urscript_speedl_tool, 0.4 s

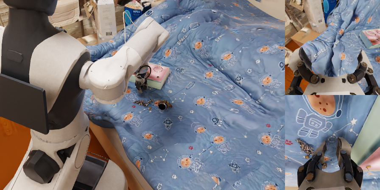R -11 1021 1153, 0 100 2, 35 -2 94, 25. L -379 826 1298, 52 25 82, 85 -3 -53, 126. Camera 1041, 0 67 74, 100 0 0

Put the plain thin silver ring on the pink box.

speedl(in_tool([0.000, -0.001, 0.020, 0.00, 0.00, 0.00]), a=5) # right
rq_move(204) # right
speedl(in_tool([0.000, 0.000, 0.000, 0.00, 0.00, 0.00]), a=5) # left
rq_move(0) # left
